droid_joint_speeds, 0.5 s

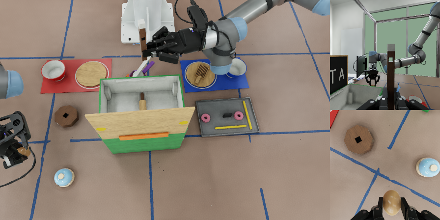R joints 60 -58 73 -77 126 -77, 654 -429 93, 0 0 -100, 90 44 0, 40. L joints -27 -124 -79 -202 -94 -17, 413 -6 299, 25 -97 0, -97 -25 0, 16. Camera 844 2 810, -41 7 -91, 6 100 4

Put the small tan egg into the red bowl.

[-0.31, -0.54, 0.79, -0.08, -0.16, 0.43, 1.00, 0.00, 0.00, 0.00, 0.00, 0.00, 0.00, 1.00]
